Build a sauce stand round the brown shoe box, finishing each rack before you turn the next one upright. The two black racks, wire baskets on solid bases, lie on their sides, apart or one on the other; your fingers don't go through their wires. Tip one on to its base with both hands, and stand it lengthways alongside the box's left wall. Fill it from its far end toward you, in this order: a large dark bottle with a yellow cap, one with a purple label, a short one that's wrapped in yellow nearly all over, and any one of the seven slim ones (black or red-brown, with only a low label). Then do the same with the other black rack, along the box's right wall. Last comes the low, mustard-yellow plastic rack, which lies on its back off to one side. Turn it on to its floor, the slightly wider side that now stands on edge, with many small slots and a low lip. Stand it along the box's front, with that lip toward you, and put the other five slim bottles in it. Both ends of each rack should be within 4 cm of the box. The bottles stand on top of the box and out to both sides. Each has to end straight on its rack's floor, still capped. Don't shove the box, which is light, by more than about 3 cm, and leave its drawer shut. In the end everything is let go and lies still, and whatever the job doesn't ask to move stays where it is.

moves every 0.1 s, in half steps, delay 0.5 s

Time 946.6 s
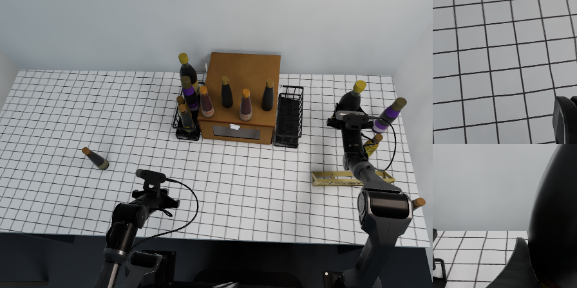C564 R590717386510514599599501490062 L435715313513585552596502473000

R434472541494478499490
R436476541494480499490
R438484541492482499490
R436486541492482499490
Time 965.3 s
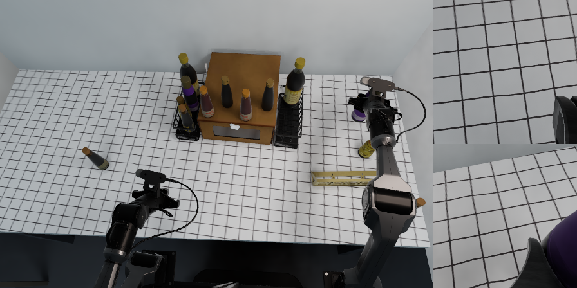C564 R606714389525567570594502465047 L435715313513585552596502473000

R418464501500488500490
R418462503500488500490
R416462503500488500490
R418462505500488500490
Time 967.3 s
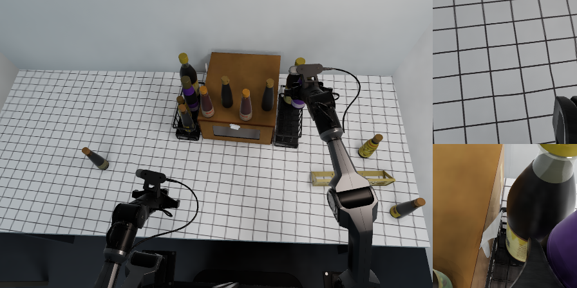C564 R549699396498567574600502500047 L435715313513585552596502473000

R478502504502492500490
R482498502502494500490
R488496501
R490496501
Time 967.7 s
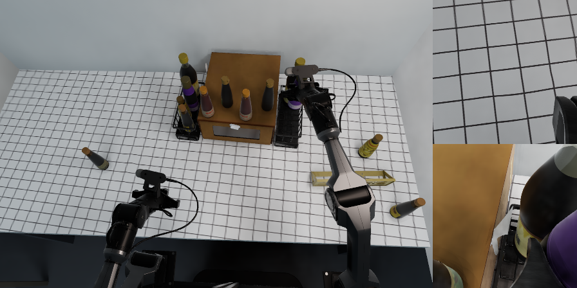C564 R547701396496568574600502503047 L435715313513585552596502473000

R490494501
R490494501
R492494499
R494496499
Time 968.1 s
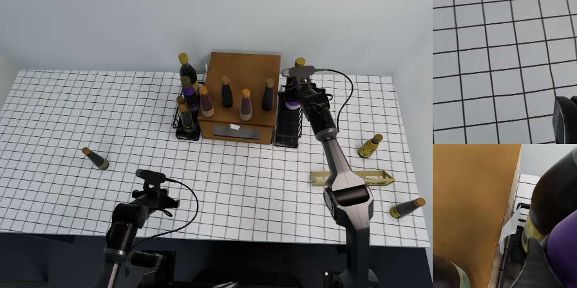C564 R545703397495568573600502505047 L435715313513585552596502473000

hold
hold
hold
hold
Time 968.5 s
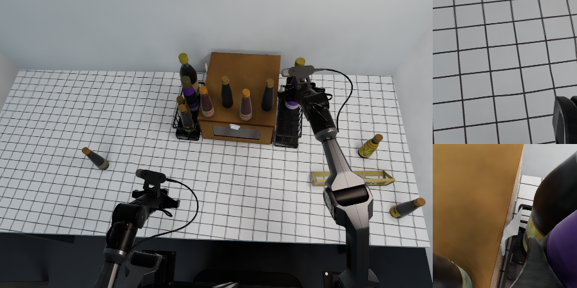C564 R544702397494567574600502506047 L435715313513585552596502473000

R500522500
R500544502
R498560502
R498556502
R498542502
R500520502
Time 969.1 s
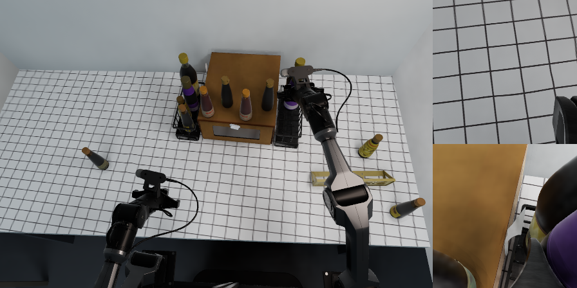C564 R543703397494567574600502507047 L435715313513585552596502473000

R500516504
R500518504
R498520502
R498526502
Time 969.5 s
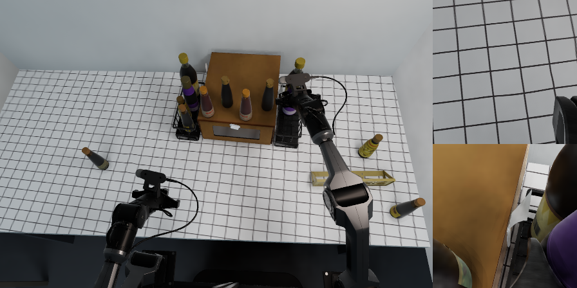C564 R543713397493568573600502508047 L435715313513585552596502473000

R500528502
R500530502
R502530502
R502526502
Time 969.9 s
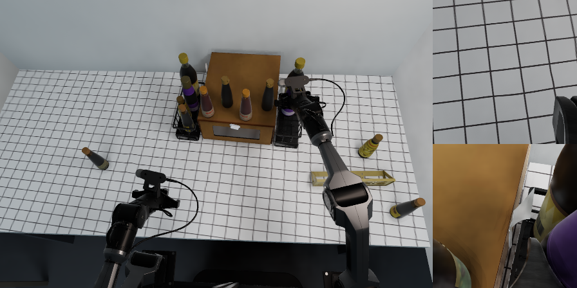C564 R543715398493567574600502508047 L435715313513585552596502473000

R502520500
R502514500
R502510500
R502510500
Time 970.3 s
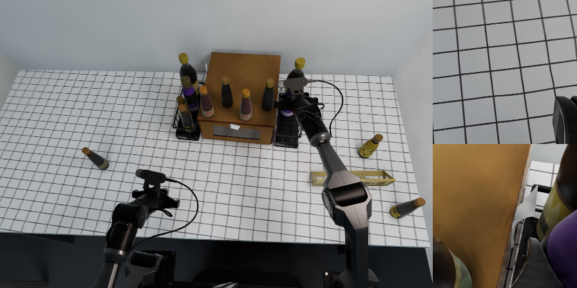C564 R542717398493567574600502508047 L435715313513585552596502473000

R502510500
R502508498
R500506498
R500504498
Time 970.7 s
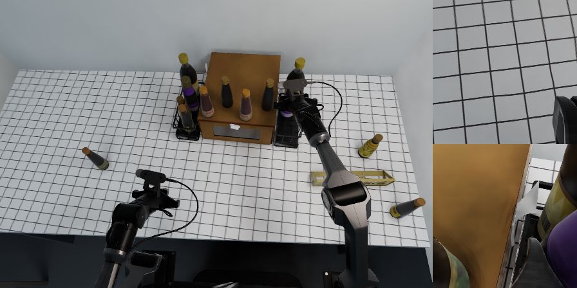C564 R542719398493567574600502507047 L435715313513585552596502473000

R500504498
R500504498
R500504498
R500504498
R500504498
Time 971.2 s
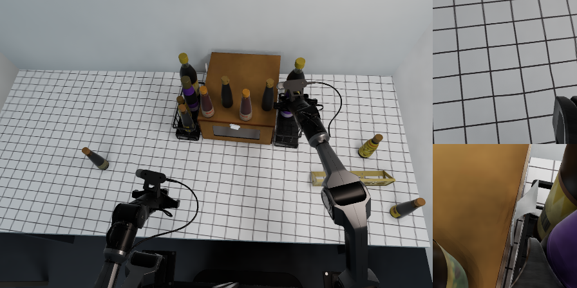C564 R542719398494567574600502507047 L435715313513585552596502473000

R500504498
R500504498
R500504498
R500504498
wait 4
R502502500500500500524
R502502500500500500524
R500504500500500500521
R502512498
R504518496
R504516496
R502512498
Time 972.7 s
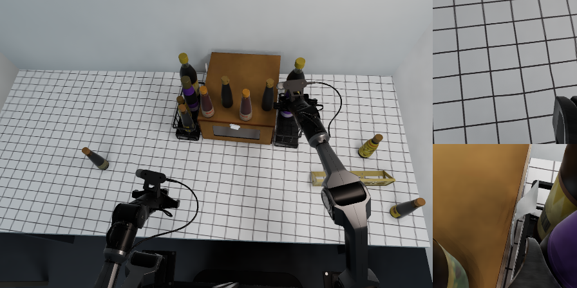C564 R542719399494566575600502507058 L435715313513585552596502473000

R504492479
R504476459
R506460443498502500500
R508444439
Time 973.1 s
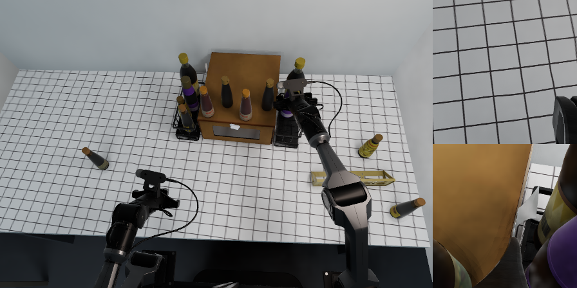C564 R542718399493565576600502507070 L435715313513585552596502473000

R524450439500506502500
R542462439498510502500
R558478441496514502500
R570488444494518503500
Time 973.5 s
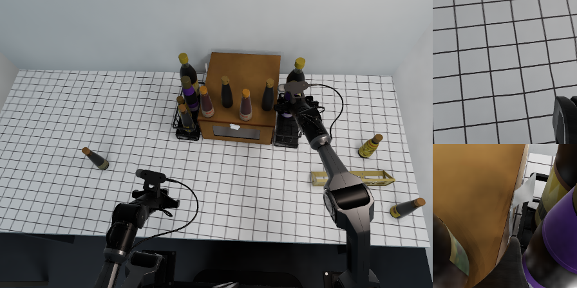C564 R543718394494567574600501507070 L435715313513585552596502473000

R575492446496518502500
R575494448496518502500
R575496448496516502500
R575494448498516500500
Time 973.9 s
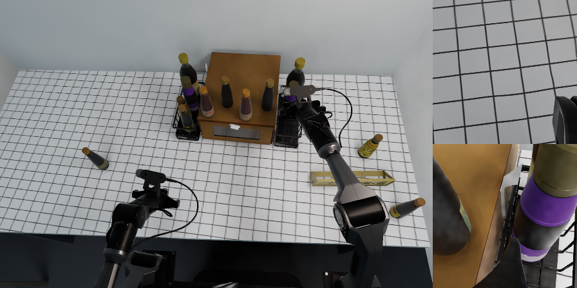C564 R546710384496568573600502504070 L435715313513585552596502473000

R575496448498516500500
R573496446498516500500
R573498448500516500500
R575498448500516500500
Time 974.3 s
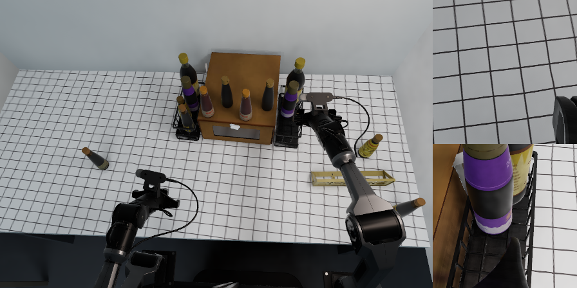C564 R558709375502570571600503494070 L435715313513585552596502473000

R575498450500516500500
R575498450500516498500
R573498450500516500500
R573500450500516500500
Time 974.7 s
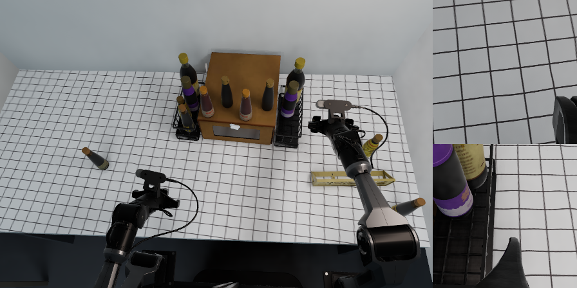C564 R569709366508572569599503485070 L435715313513585552596502473000

R575502450500516500500
R571504452500518500500
R549502469500512500500
R543504473500512500500
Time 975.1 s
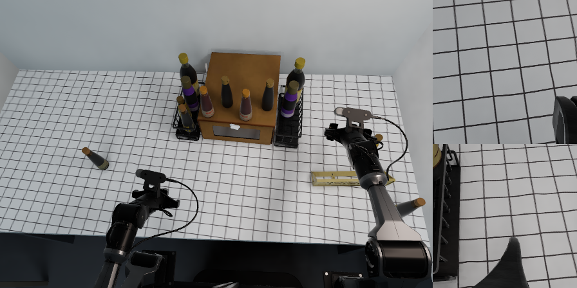C564 R581709357515572567597502476070 L435715313513585552596502473000

R542504475502510500500
R544506475500512500500
R536504480500508500500
R529506489500506500500
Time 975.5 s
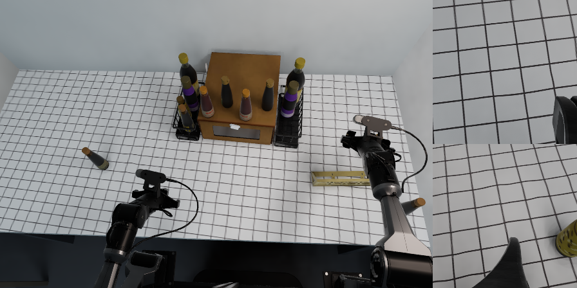C564 R593709349522573565594502466070 L435715313513585552596502473000

R524508495502506500500
R522510498
R520512500500504500500
R522514500500504500500
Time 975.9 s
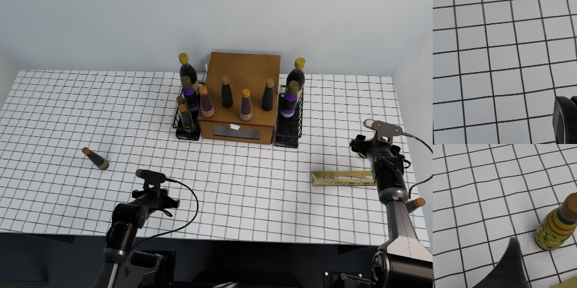C564 R599710345526573563592502461070 L435715313513585552596502473000

R520518500498506502500
R520520502
R516520500
R510516501
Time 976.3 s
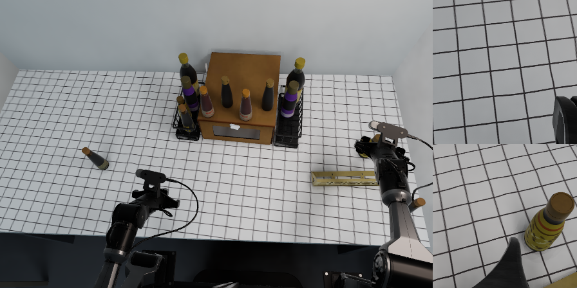C564 R603710344528572564591502459070 L435715313513585552596502473000

R506512501
R504512502
R504512502
R504512502
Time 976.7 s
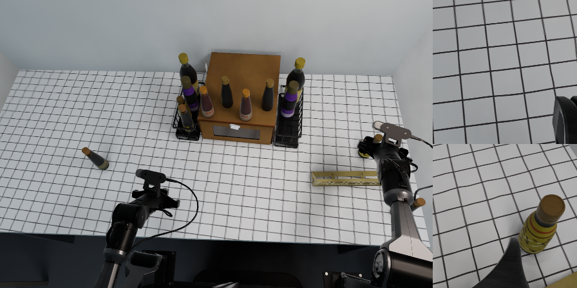C564 R605711344529572563590502457070 L435715313513585552596502473000

R504510502
R502506500
hold
hold
hold
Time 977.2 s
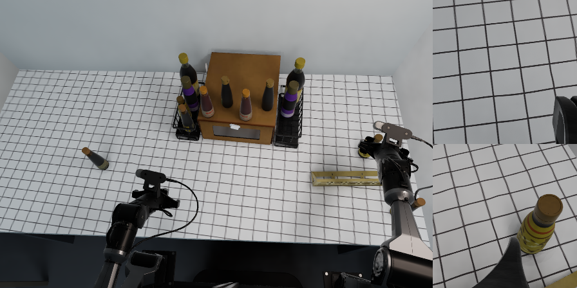C564 R606712344529572563590502456070 L435715313513585552596502473000

R510516515
R518534532
R523544544
R523538546
R521526542
R513512529
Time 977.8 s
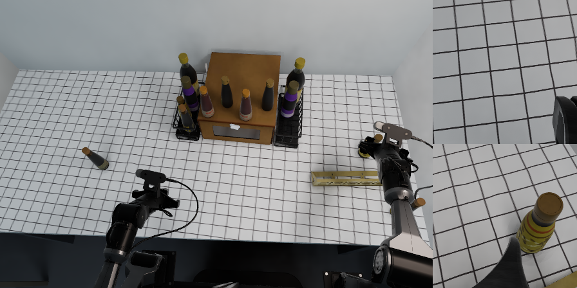C564 R606713344529573562590502456070 L435715313513585552596502473000

R513506525
R511504523
R511506523
R510506521
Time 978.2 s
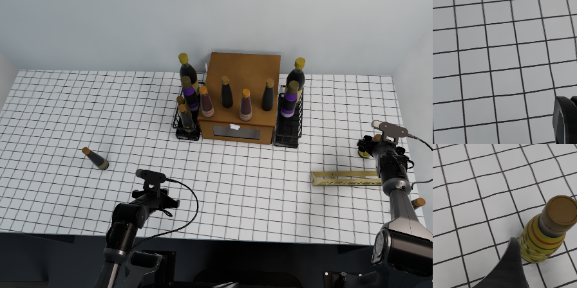C564 R609722350528574561590502456070 L435715313513585552596502473000

R510504519
R510502517
R508502517
R508502517
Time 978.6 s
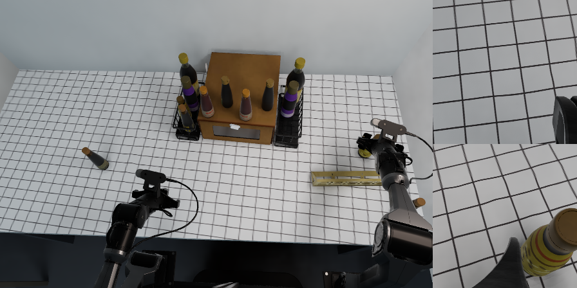C564 R611725353528574561590502456070 L435715313513585552596502473000

R505498513
R505492510
R503490506
R503490506
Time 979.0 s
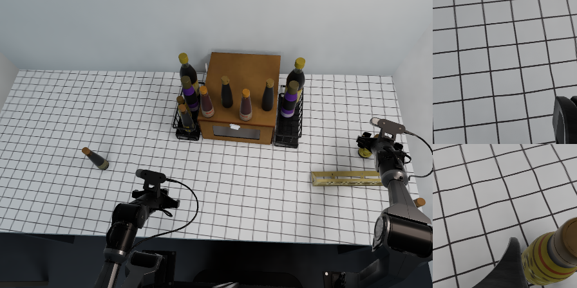C564 R612728355528574561590502456070 L435715313513585552596502473000

R503490506
R503490506
R502492504
R502494502
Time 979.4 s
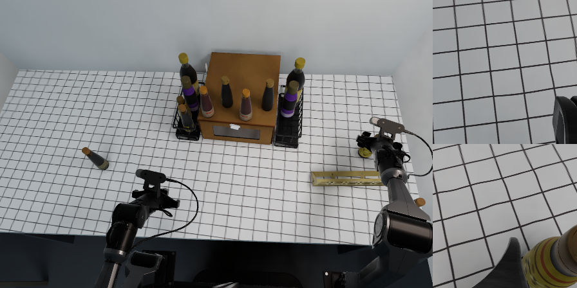C564 R612729356528574561590502456070 L435715313513585552596502473000

hold
hold
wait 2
R500500500502500498460
R500500500502500498460
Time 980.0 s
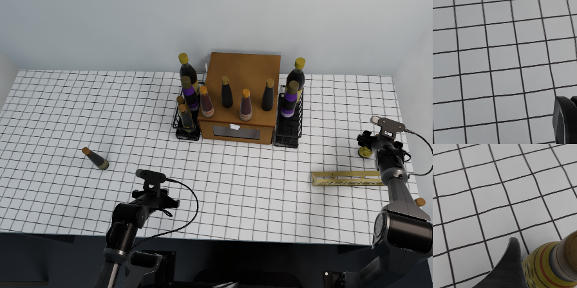C564 R613728357529573562590502456070 L435715313513585552596502473000

R498500500500500500460
R496502498498500500463
R496504496498500502475
R496504496498500500476
R498504496498500500476
R492476499500500500490
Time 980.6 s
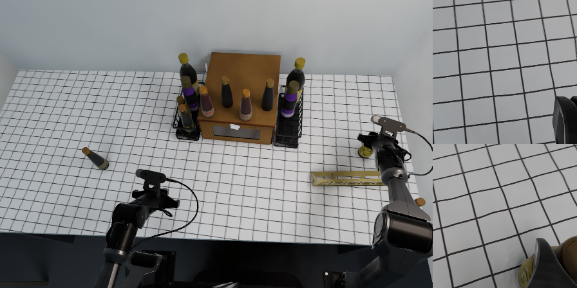C564 R613727358530572563590502456032 L435715313513585552596502473000

R486450501500498500490
R467436512502492500490
R451424527504486498490
R438422537508480497490
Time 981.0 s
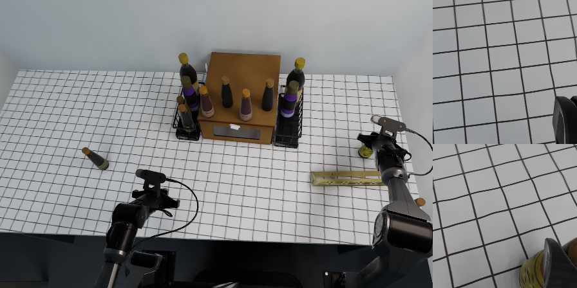C564 R613727358529572563590502456026 L435715313513585552596502473000

R430428540508478497490
R428434538508478497490
R427436536506480497490
R427436536506480497490
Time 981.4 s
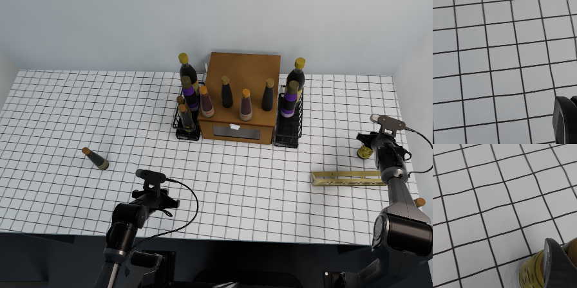C564 R610724357528574561590502457026 L435715313513585552596502473000

R425436534508480497490
R425438534508480499490
R425442534506480499490
R425444536506480499490
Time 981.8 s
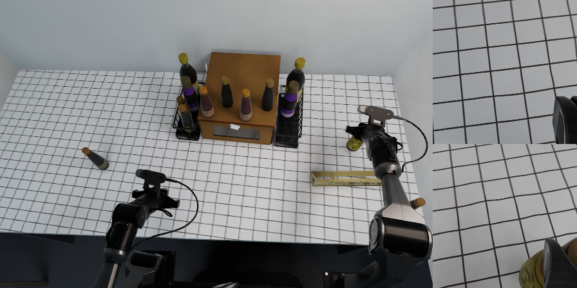C564 R599717363520574564595502467026 L435715313513585552596502473000

R425448536506480499490
R425456536504480500490
R426458538504480500490
R424458538504480498490
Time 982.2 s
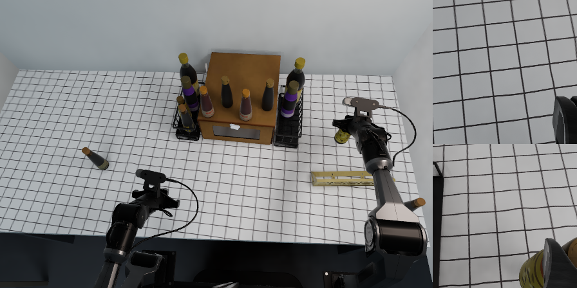C564 R587710367514574566597502478026 L435715313513585552596502473000

R423456536504478498490
R423460536502478500490
R423464534502478500490
R446474524504484500490
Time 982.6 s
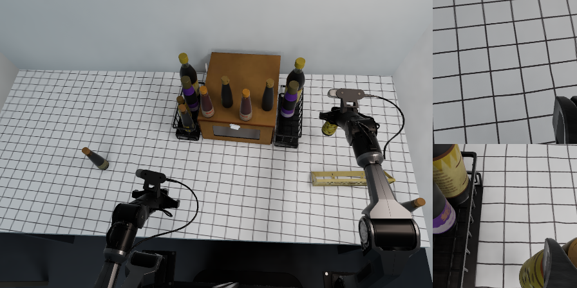C564 R574703372506573568599503488026 L435715313513585552596502473000

R452480521504484500490
R458480521504484500490
R458478521504486500490
R462480516504488500490
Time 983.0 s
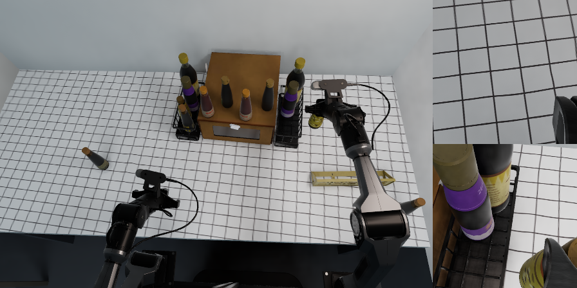C564 R562699378498573568600503500026 L435715313513585552596502473000

R469486513504490500490
R475492513504490500490
R479494512506492499490
R481494510506492499490
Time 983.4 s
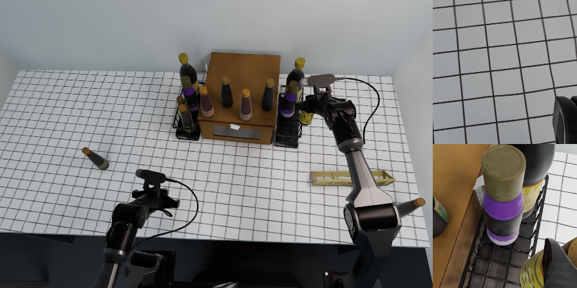C564 R554698381492574567600503509026 L435715313513585552596502473000

R481490510506494499490
R481490512506494499490
R481490514508494501490
R485486512508494501490
